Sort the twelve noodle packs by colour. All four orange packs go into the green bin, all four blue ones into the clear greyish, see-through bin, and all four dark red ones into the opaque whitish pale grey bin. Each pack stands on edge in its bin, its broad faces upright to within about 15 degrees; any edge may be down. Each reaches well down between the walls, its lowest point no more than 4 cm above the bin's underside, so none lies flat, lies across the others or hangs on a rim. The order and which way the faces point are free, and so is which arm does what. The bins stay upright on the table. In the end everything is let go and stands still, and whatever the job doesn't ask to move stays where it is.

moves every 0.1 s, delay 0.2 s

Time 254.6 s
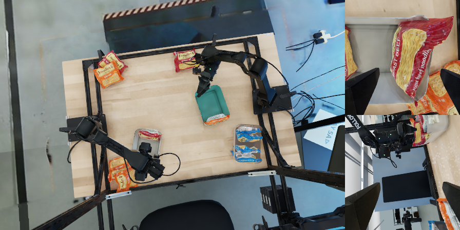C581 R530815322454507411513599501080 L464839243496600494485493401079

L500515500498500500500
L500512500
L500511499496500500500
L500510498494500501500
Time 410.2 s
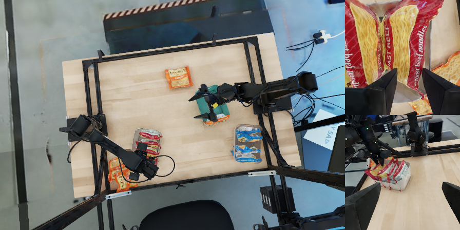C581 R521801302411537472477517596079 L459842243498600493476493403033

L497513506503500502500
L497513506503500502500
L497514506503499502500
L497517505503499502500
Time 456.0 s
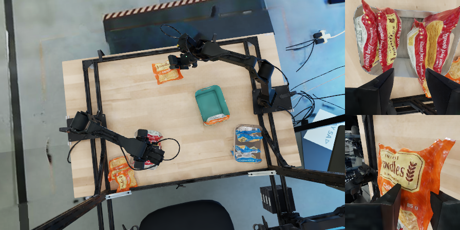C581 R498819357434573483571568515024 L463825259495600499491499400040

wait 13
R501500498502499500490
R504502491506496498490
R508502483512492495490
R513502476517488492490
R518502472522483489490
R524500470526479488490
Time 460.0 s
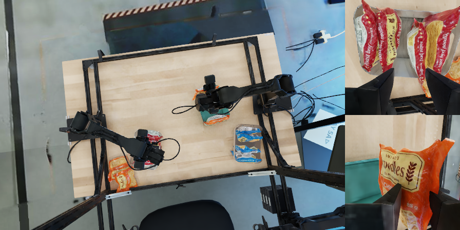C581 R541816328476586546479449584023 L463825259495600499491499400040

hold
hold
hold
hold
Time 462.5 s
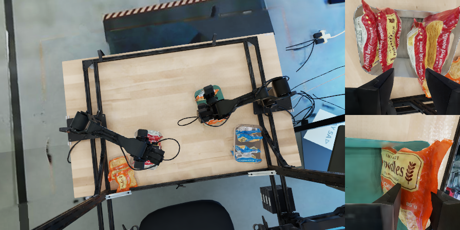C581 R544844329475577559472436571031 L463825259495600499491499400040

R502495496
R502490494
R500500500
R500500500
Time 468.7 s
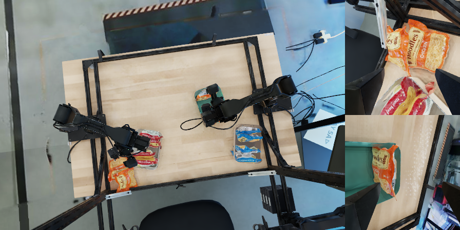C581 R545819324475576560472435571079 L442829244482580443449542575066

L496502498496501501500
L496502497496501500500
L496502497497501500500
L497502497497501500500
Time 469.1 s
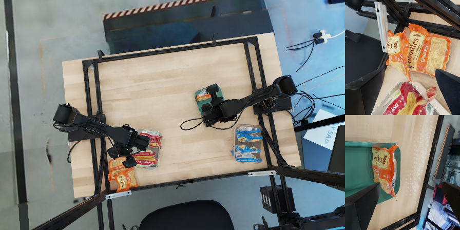C581 R545819324475576560472435571079 L440830243480577439450545574066

L497502498497501501500
L498501499
hold
hold
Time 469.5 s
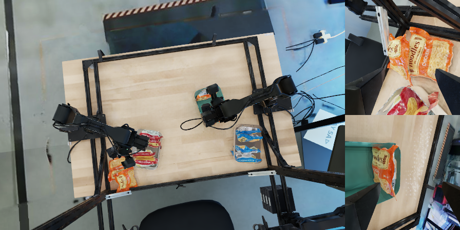C581 R545819324475576560472435571079 L439830242479574436451548572066

hold
L501503495502499501500
L502506490504498502500
L503507487505497503500
L503506490504498502500
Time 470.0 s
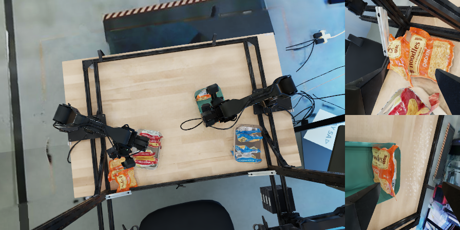C581 R545819324475576560472435571079 L439831240478575437450547573066

L503506490504498502494
L504506489505498502494
L504506489505498502500
L503505490504498502500
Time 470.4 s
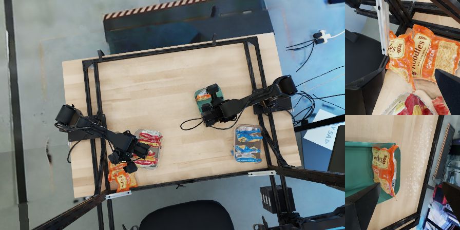C581 R545819324475576560472435571079 L440834236478578442446540574063

L502505492503499502500
L502506493503499501500
L502506493502499501500
L502505493502499501500
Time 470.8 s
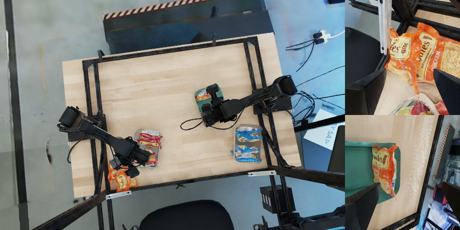C581 R545819324475576560472435571079 L441836232477581446443534575061

L501504494
L501502496
L500502497
L500503497
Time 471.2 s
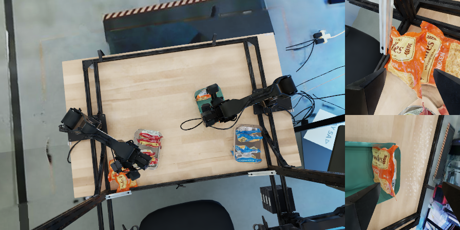C581 R545819324475576560472435571079 L441838230476582447442532575061

L499505497
L499505497
L499504497
L500504498
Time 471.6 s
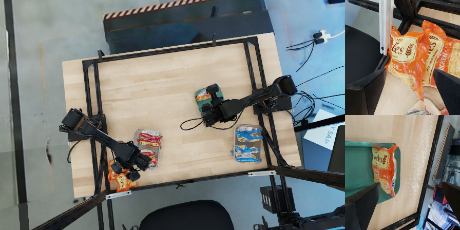C581 R545819324475576560472435571079 L441840229476582447442532575061

L500504498
L499504497
L499504497
L499504498
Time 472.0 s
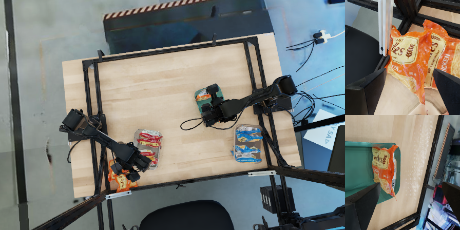C581 R545819324475576560472435571079 L441841228476582447442532575061

L499504497
L499504497
L499503498
hold
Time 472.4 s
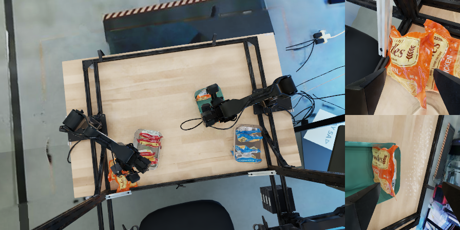C581 R545819324475576560472435571079 L441843227476582447442532575061

hold
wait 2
L500502499
L499504498
L499504497
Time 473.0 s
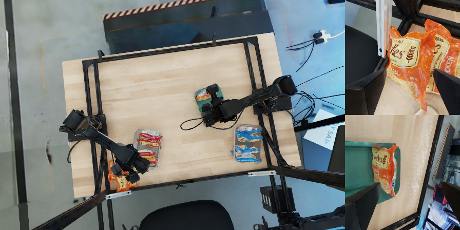C581 R545819324475576560472435571079 L440843226476582447442532575061

L499504498
L499503498
L498504498
L499504497
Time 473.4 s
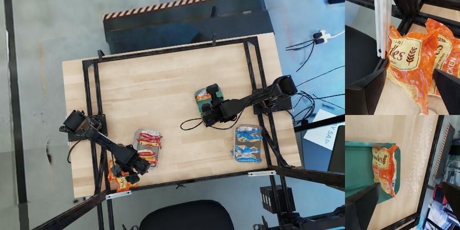C581 R545819324475576560472435571079 L440845226476582447442532575061

L499505497
L499504497
L499504497
L499502498
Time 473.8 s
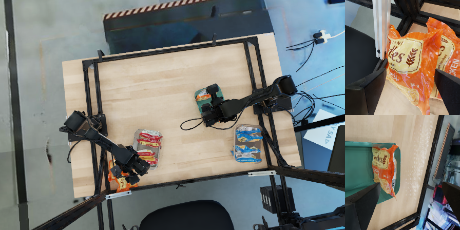C581 R545819324475576560472435571079 L440847225476582447442532575061

L499502499501500500480
L500501499501500500480
L500501499500500500467
L500501499500500500478
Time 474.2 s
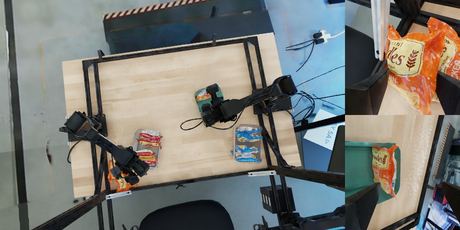C581 R545819324475576560472435571079 L439848224476582448442531575048

L499501499500500500463
L500500499500500500465
L500500499500500500466
L500500499500500500466
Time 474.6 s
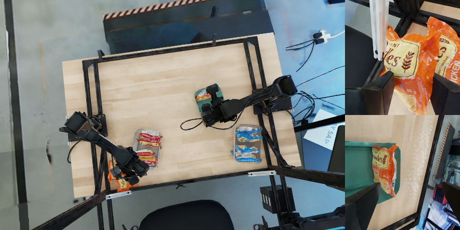C581 R545819324475576560472435571079 L439848224476582448442530575035

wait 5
L498497500
L497493501
L497491501
L496491501
L495490504499500500468
L495489507499500500469
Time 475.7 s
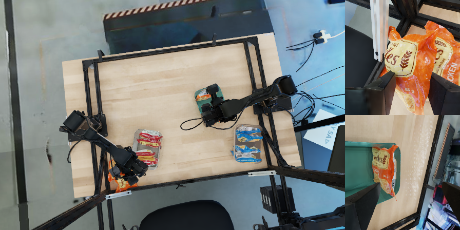C581 R545819324475576560472435571079 L438846224476583449442530575032

L495488508500500500470
L495488508
L496490506
L498490505
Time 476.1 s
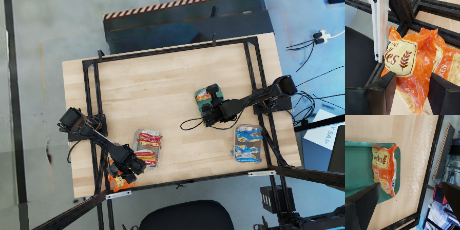C581 R545819324475576560472435571079 L436842227476582448441530575031

L498488506
L498488505
L499487504
L500486504
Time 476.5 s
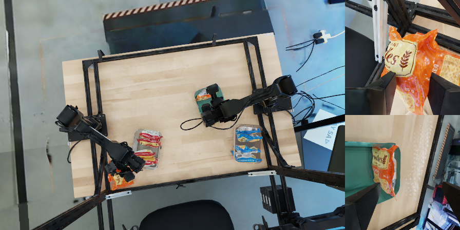C581 R545819324475576560472435571079 L435838229476582449441530575031

L501484504
L502485503
L502486503
L502486502
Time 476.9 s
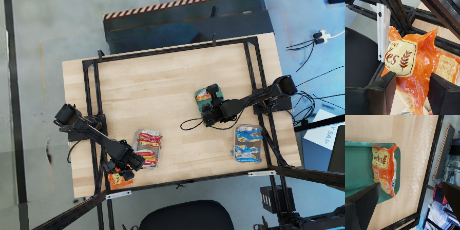C581 R545819324475576560472435571079 L435832231476582449441530575031

L502485502
L503485503
L502487502
L502487502
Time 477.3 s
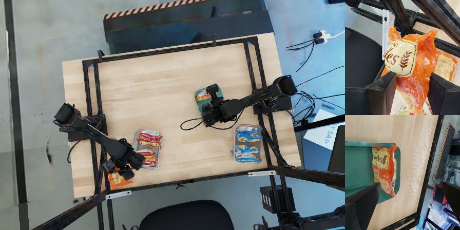C581 R545819324475576560472435571079 L436827232476582448441530575031

L503486502
L504485502
L504486502
L504485502
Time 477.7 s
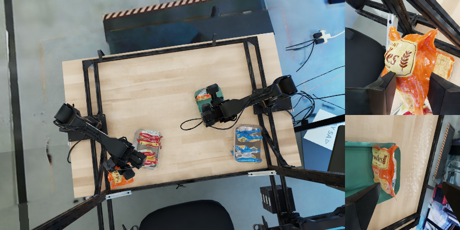C581 R545819324475576560472435571079 L437822233476582448441530575031

L503489501
L501495500
hold
hold
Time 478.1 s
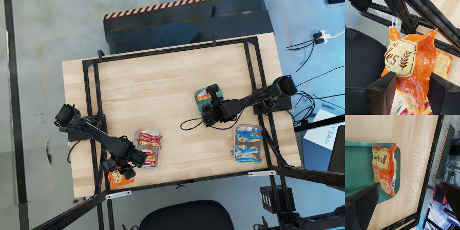C581 R545819324475576560472435571079 L439817233476582448441530575031

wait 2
R494487500493503507500
R482456501479510524500
R476425503469513537500
R483429504474510533500
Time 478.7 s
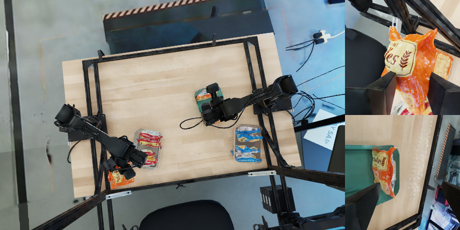C581 R543815324471578555479438576079 L439817233476582448441530575031

R494464502488504516500
R499493501497501503500
hold
hold
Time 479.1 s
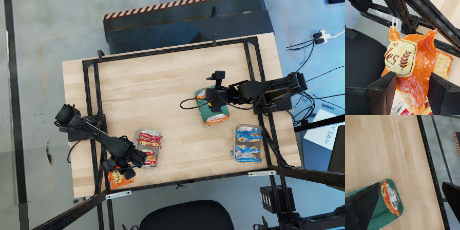C581 R537794325449577538507460591079 L439817233476582448441530575031

hold
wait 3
L506498500500498500490
L521496502500491501490
L543493506500480502490
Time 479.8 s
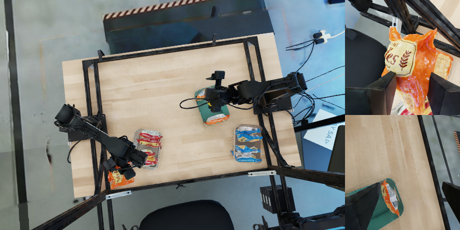C581 R537794325450578538507460591079 L439817233476582448441531575031

L564490514499471503490
L580488526498463504490
L592487540498457504490
L598487558496453505490
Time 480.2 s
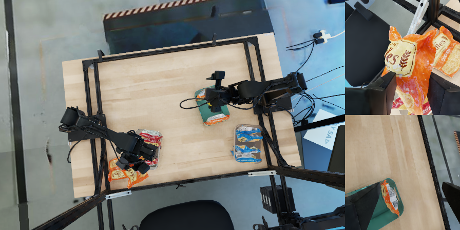C581 R537794325450578538507460591079 L458814237491581443421529554031

L598488577494450505490
L591488594493449504490
L579490607492450504490
L564492616491452503490
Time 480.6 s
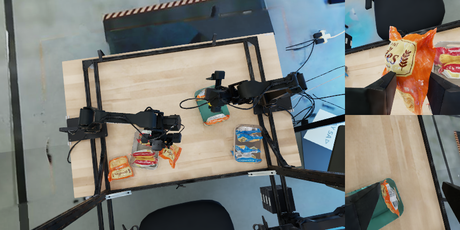C581 R537794325450578538507460591079 L497809263525578443403524491031

L547494616490456501490
L531496609491462500490
L518497594492469499490
L508500571494477499490
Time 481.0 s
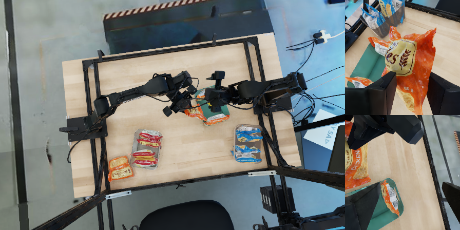C581 R537794325450578538507460591079 L520807308555574461429516431031

L503499542496486499490
L501500516498494500490
L501501502
hold
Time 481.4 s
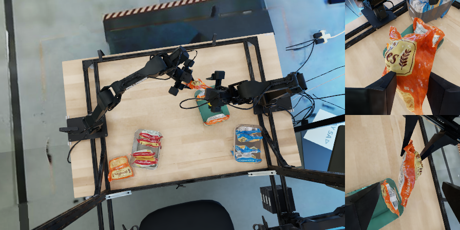C581 R537795325450578538507460591079 L523806333565571473452511413030

hold
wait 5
R498507503500502508493
R497515507500504515493
R493517509500504513493
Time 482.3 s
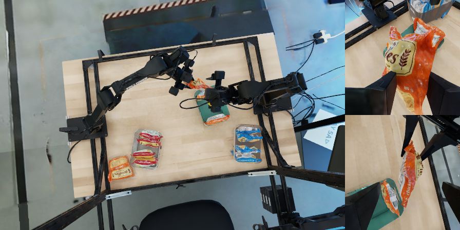C581 R537795325449577538507460591078 L524806333565571473452511413030

R491514508500502507500
R493508506500501504500
R494506505
R494506505
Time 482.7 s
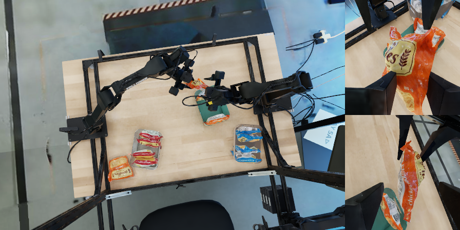C581 R534801328440569540517462591070 L524806333565571473452511413030

R494507504
R495505503
R496504502
R497502501
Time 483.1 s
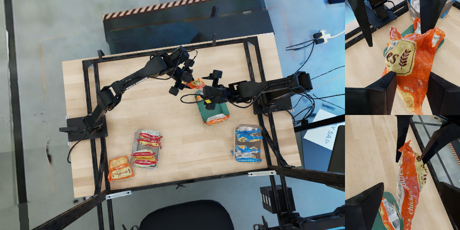C581 R532804330439568540517462591070 L524806333565571473452511413030

R497502501500500500460
R497502502500500500460
R497502502500500500472
R498502502500500500462
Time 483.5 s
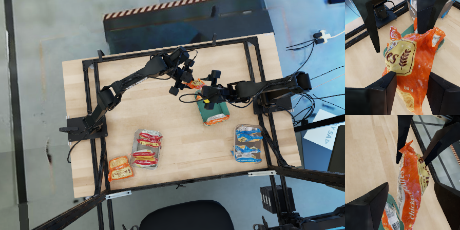C581 R531805331439568540517462591048 L524806333565571473452511413030

R498502502500500500469
R498502501500500500472
R499500500500500500474
R500500500500500500474
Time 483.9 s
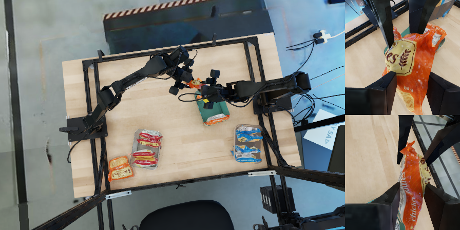C581 R530806331439569540517462591027 L523807334565572474452511413030

R499500501500500500474
L500499500500500500540
L500500500500501500540
L500499499500501500540
L498500502500499501525
L496498504500499500510
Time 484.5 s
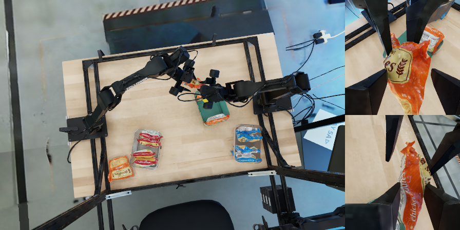C581 R530806331440569540517462591026 L524806333565571472451511413062

L495495502
R503497498 L494496503
R505493497 L494496503
R505492496 L495496502
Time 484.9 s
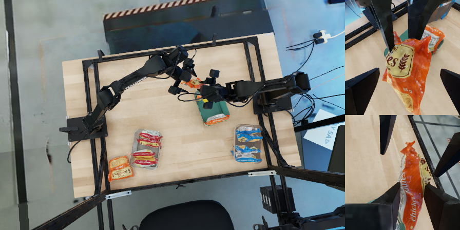C581 R530806331440569540517462591026 L523805334565571473452511413079

R504493498 L495495502
R504494498 L496496502
R502496498 L497498502
R502497499 L497498501
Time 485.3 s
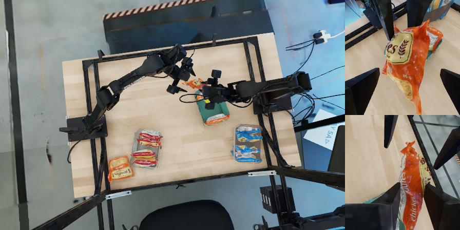C581 R532803330439569540516462591026 L521803334565571473452511413079

R502497499 L497498501
R503495499 L497498501
R502495498 L497498502
R503496498 L497498502
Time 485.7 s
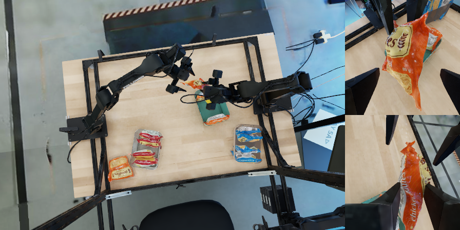C581 R533802330439569540516462591026 L520802334565571473452511413079

R503496498 L497498502
R502496498 L496498502
R502496499 L496497501
R503496499 L497498501
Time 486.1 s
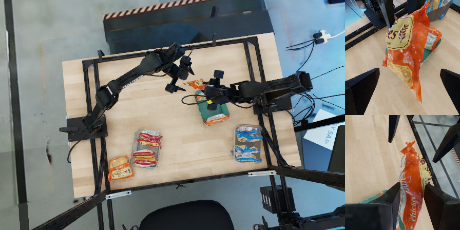C581 R534800329439569540516462591026 L519801335565571473452511413079

R503496498 L497498502
R503497498 L497497502
R502496498 L497498501
R502497500 L498499501
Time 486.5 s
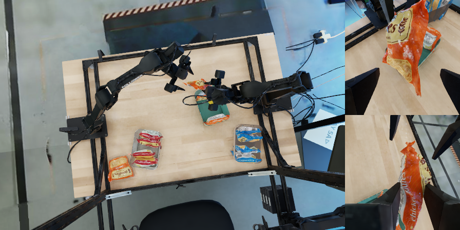C581 R535799328439569540516462591026 L518800335565571473452511413079

hold
hold
hold
hold
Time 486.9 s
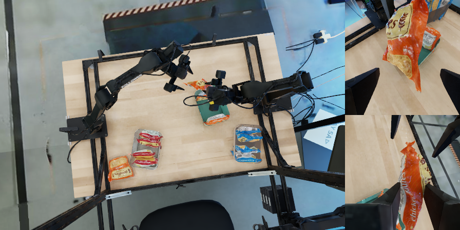C581 R535798328439569540516462591026 L518800335565571473452511413079

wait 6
L498499500
L495497499501499500500
L488494498502498501500
L482490496503498500500
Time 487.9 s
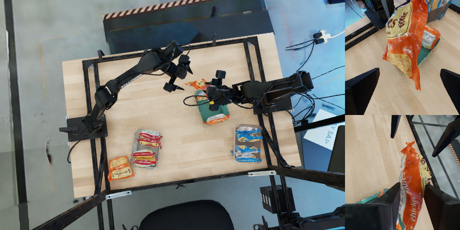C581 R535798328439569540516462591026 L517800335565571473452511413079

L476488494504498499500
L471489492505497499500
L466488491505496499500
L462491490505495499500
